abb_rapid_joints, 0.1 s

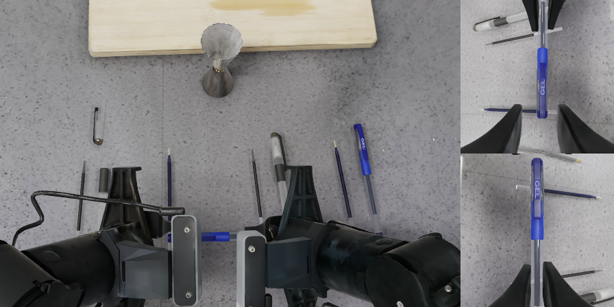R joints 31 80 -54 24 39 -79, 264 -64 71, 30 47 -83, 94 2 34, 9. L joints -40 81 -61 -15 42 62, 256 32 98, 31 -46 -83, -94 -1 -34, 25. Camera 154 5 718, 30 -6 -95, -2 -100 6
T_ROB_R: MoveAbsJ [31.0,79.9,-54.2,23.5,39.0,-79.1], vmax, fine, tool0;
T_ROB_R: g_MoveTo 9.0;
T_ROB_L: MoveAbsJ [-40.3,81.4,-61.0,-14.8,42.1,62.5], vmax, fine, tool0;
T_ROB_L: g_MoveTo 25.2;

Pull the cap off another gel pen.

T_ROB_R: g_MoveTo 0.0;
T_ROB_L: MoveAbsJ [-40.6,83.0,-59.7,-15.9,39.2,63.4], vmax, fine, tool0;
T_ROB_L: g_MoveTo 26.5;
